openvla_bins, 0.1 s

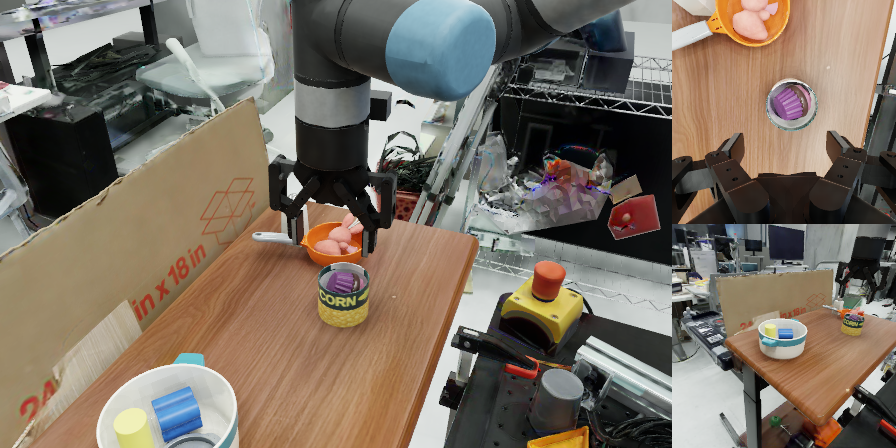R -5 19 657, -1 84 54, 96 16 -24, 74. Camera 490, 0 -84 -54

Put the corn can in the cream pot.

129 131 132 127 128 128 241
